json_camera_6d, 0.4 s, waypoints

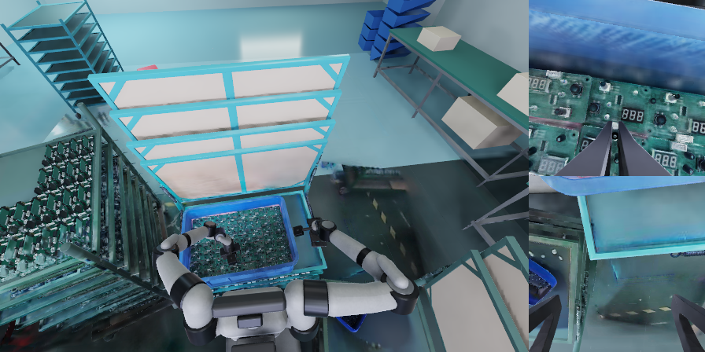R 243 295 1041, 3 59 81, -7 -80 59, 89. L -160 460 1130, 19 93 31, -95 25 -19, 5. Camera 1218, -2 -62 -79
{"right": {"position": [0.243, 0.295, 1.041], "rotation": [-0.997, 0.077, -0.014, -0.071, -0.804, 0.591], "gripper": 0.089}, "left": {"position": [-0.160, 0.460, 1.130], "rotation": [0.256, 0.259, -0.931, -0.948, 0.255, -0.190], "gripper": 0.005}}

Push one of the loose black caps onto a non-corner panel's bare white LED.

{"right": {"position": [0.243, 0.296, 1.041], "rotation": [-0.997, 0.078, -0.014, -0.071, -0.804, 0.591], "gripper": 0.089}, "left": {"position": [-0.149, 0.466, 1.129], "rotation": [0.221, 0.271, -0.937, -0.964, 0.206, -0.168], "gripper": 0.000}}
